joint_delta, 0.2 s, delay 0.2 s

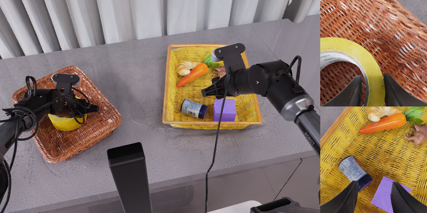R joints 2 68 -60 4 46 -7, 320 -277 165, 66 8 -74, 11 -99 0, 37. L joints -20 106 -79 -3 35 0, 442 120 55, 53 -21 -82, -36 -93 1, 22. Camera -160 1 698, 64 -14 -75, -25 -97 -3

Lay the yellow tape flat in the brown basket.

R500500500500500500501 L500504505500488504478
